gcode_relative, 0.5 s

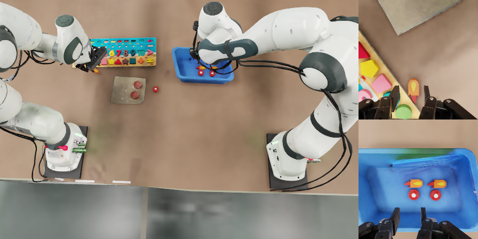R 383 -116 128, 0 0 -100, 0 -100 0, 37. L 373 432 57, -1 0 -100, -87 50 1, 42. Camera -255 -27 1190, 30 1 -95, 4 -100 0

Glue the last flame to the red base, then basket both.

T1 G91 G1 X-9.9 Y56.1 Z-6.9 A0.0 B-0.4 C-5.5 S37.3
T2 G91 G1 X0.3 Y0.2 Z0.1 A0.0 B0.0 C0.0 S41.6
